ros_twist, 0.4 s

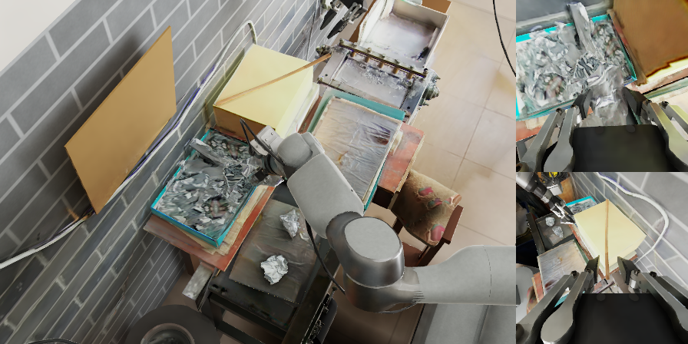R 666 -301 298, 35 57 -74, 85 -53 0, 35. L 671 62 107, 41 -20 -89, -28 -96 9, 58. Camera 338 692 1301, 24 -45 -86, -88 -48 0

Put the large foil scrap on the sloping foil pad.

right_twist: {linear: {x: 0.000, y: 0.000, z: 0.000}, angular: {x: 0.00, y: 0.00, z: 0.00}}
right_gripper: {position: 0.036}
left_twist: {linear: {x: -0.232, y: -0.076, z: 0.090}, angular: {x: -0.12, y: -0.16, z: 0.07}}
left_gripper: {position: 0.017}
